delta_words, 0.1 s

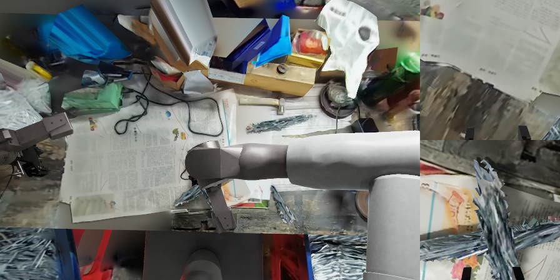R -9 867 78, -2 100 -1, -95 -2 -30, 41. L -424 770 113, 0 100 0, 47 0 -88, 44. Camera 932, 0 98 21, 100 0 0

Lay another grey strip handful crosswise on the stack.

R right 27 down 4 away 56 cw 24 tipleft 1 open 1 L right 0 open 1
